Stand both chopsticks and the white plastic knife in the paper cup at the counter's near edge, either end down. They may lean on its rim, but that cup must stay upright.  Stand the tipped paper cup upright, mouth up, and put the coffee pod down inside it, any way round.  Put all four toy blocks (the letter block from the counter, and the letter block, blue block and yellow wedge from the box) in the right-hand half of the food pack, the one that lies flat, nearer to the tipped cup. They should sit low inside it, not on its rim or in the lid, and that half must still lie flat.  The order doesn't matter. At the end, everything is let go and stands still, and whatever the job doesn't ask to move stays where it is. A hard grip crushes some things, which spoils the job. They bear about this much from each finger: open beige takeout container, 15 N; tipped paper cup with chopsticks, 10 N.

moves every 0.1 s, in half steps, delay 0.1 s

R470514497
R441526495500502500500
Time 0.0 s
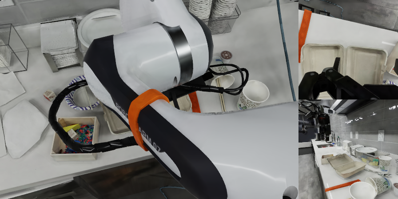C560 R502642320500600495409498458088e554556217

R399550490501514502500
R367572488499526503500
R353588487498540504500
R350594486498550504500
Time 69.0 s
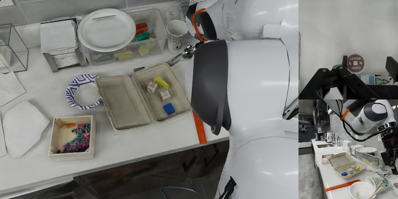C560 R585673404540591510516503401066e543568288

R491518512493500504500
R489518509491500505500
R487522505491502505500
R488520507493500504500
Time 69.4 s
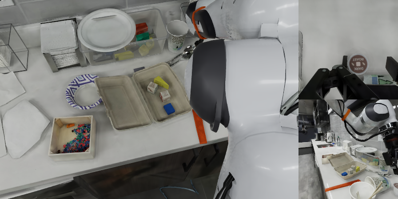C560 R585673405539592509516503401066e543569290

R493518509
R499510505
R501504502
hold
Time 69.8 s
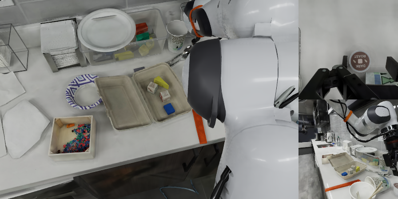C560 R583676406538592507516500401066e542571292

R501494497
R501494497
R498496497
R498498497
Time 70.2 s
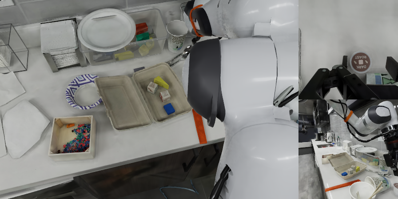C560 R584676407538592507516500401066e543571293

R497498495
R497498495
R497498495
R500498496
R501526497
R502556499
R502578499
R501592506
R502592511
R503584512506502499500
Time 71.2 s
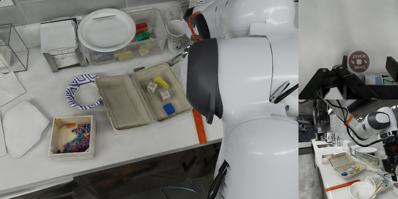C560 R583684405538593505517498401066e542573295

R503558512506504499500
R503536512506502499500
R504518514506502499500
R504508514508502498500
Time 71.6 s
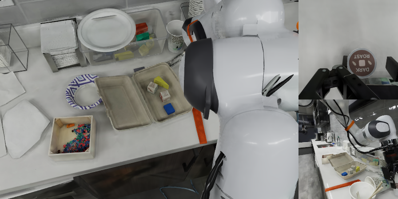C560 R583692405537593504517498401066e542576298

R504508514508502498500
R505508513506502499500
R505508509505502497460
R506508506503500498460
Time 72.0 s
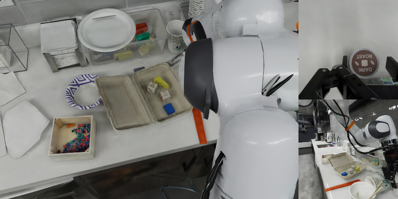C560 R583692406537593506516500401064e542576298

R505506504501500497460
R503504501501500497460
R502504499499500498460
R502504499499500498460
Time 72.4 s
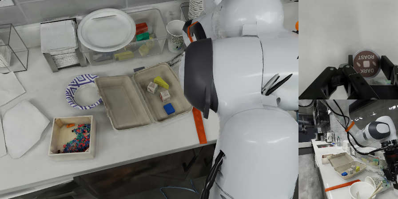C560 R583692407538592507515501401050e542577299

R502504499500500500460
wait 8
R500466496
R499428494500502500490
R493380476507530508490
R486336460514558515490
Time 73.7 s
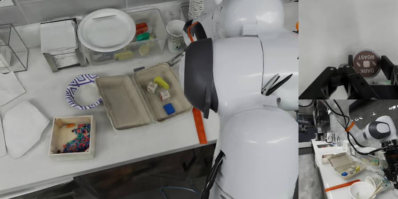C560 R584691407538592507514502401050e543576298

R473328435520582523490
R462338416523596528490
R451378394524602530490
R447414378524606532490
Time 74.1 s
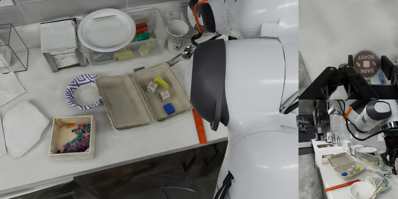C560 R584671401533594504473513405050e543568288

R444448366524608532490
R442466358525608534490
R438488351527608533490
R435502350531606533490
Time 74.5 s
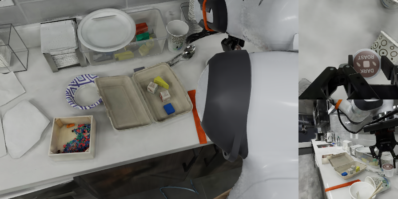C560 R579666386522598502425518436050e544560275

R435528355529590529490
R436550361525576527490
R446550393517548520490
R455546420509526515490
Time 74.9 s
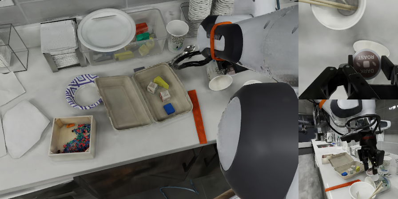C560 R574672369513599508403515479050e547554260

R464538442502510511490
R474518469501504506490
R482500485
R485488495
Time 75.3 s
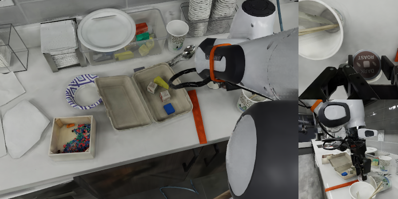C560 R571679361510599509401511487050e547553255

R487482501
R487480501
R487482501
R488484500
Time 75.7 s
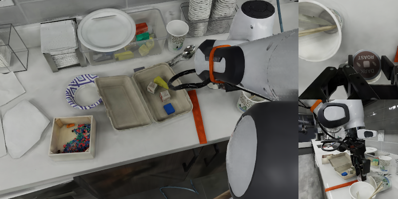C560 R570679361510599509401511488050e547553255

R491488496
R496494493
R498500492
R499502491
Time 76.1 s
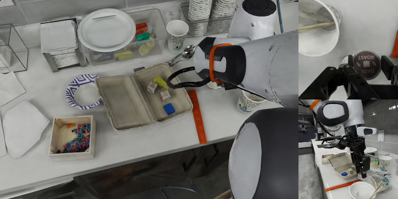C560 R569677362509599511401510488050e548553253

R500502493
R501502497
hold
hold
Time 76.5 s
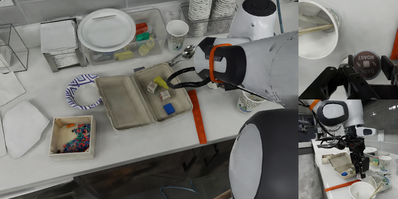C560 R569677361509599510401510488050e548553253

hold
R502516508490502503490
R503532517480506505490
R507544528473508505490
R512556544469508502490
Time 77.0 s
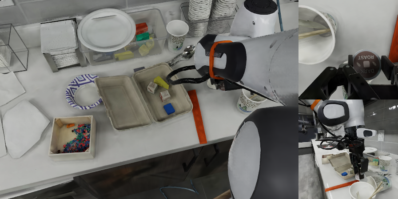C560 R568678359506600505401506489050e547553255

R514560555474506499490
R516560558480504498490
R516554558489502497490
R515546554494502497490
